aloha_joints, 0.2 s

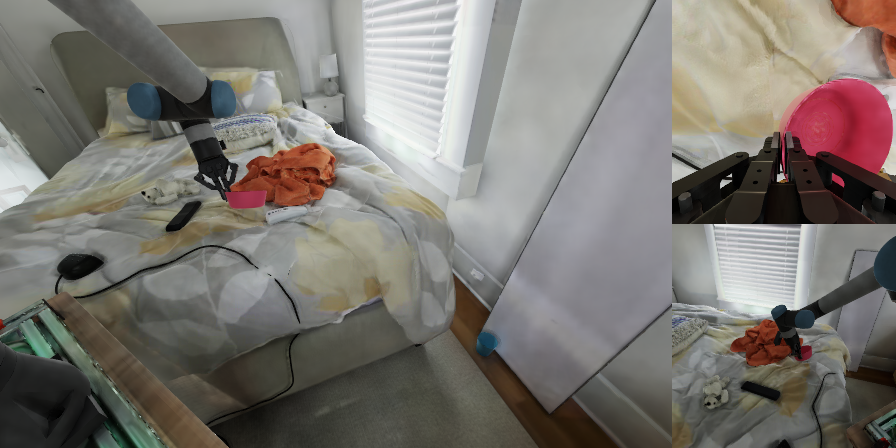R joints -157 -51 94 -114 -107 -26, 508 282 105, -16 -38 -91, 79 -60 11, 4. Camera 126 -375 452, 66 48 -58, 53 -84 -8
[-2.743, -0.898, 1.634, -1.997, -1.862, -0.454, 0.04]

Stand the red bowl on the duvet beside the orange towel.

[-2.838, -0.888, 1.542, -1.958, -1.876, -0.386, 0.00]
